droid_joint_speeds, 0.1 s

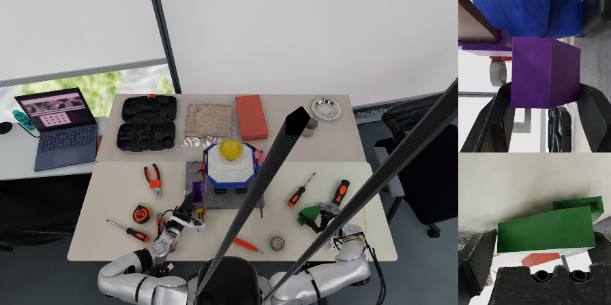R joints -69 -87 128 26 -73 13 -47, 270 -312 26, 59 42 -69, -36 90 24, 76. L joints -27 72 -65 -23 25 24 34, 318 119 107, 89 -45 -1, -1 0 -100, 42. Camera -2 0 981, 49 -1 -87, -1 -100 0

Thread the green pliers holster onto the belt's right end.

[-0.13, -0.11, 0.03, -0.13, -0.12, -0.08, 0.08, 0.58, 0.00, 0.00, 0.00, 0.00, 0.00, 0.00, 0.00, 1.00]
